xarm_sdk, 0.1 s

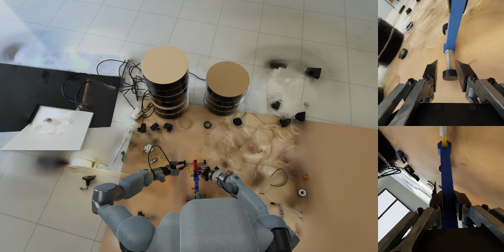R 369 1 103, 44 71 -54, -78 1 -63, 18. L 411 69 70, 35 -81 -48, -81 0 -59, 29. Camera 66 52 1517, 40 -2 -92, -5 -100 0
right.set_servo_cartesian([368.8, 0.6, 102.9, -131.0, 34.0, -57.7])
right.set_gripper_position(151)
left.set_servo_cartesian([411.4, 68.9, 70.1, -128.8, -40.5, -128.9])
left.set_gripper_position(239)

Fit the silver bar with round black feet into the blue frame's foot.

right.set_servo_cartesian([376.4, 0.3, 97.2, -133.4, 34.9, -59.0])
right.set_gripper_position(256)
left.set_servo_cartesian([411.8, 68.9, 70.3, -128.8, -40.4, -128.9])
left.set_gripper_position(249)
